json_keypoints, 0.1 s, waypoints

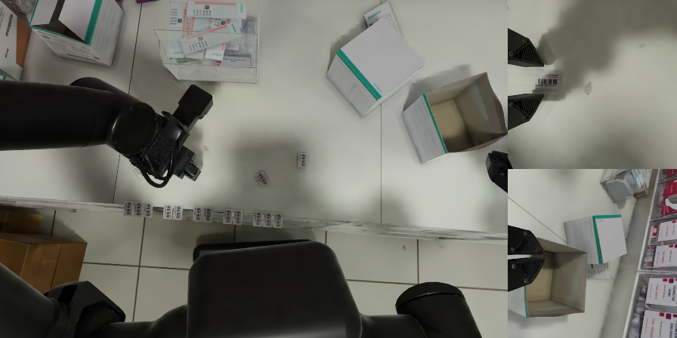R 273 -432 191, 74 35 -57, 42 -91 -1, 3. L 305 158 22, 0 0 -100, -55 -84 0, 33. Camera 150 5 849, 18 0 -98, -3 -100 0
{"right": {"points": [183.3, -474.5, 259.3, 267.8, -421.6, 191.5, 277.6, -442.8, 191.1]}, "left": {"points": [304.7, 157.8, 142.4, 290.1, 135.4, 22.5, 319.3, 179.8, 22.4]}}

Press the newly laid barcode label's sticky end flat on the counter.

{"right": {"points": [183.4, -475.7, 258.6, 268.0, -422.7, 191.1, 277.6, -443.3, 190.7]}, "left": {"points": [303.6, 157.4, 141.8, 289.4, 134.2, 21.9, 318.8, 179.0, 21.7]}}
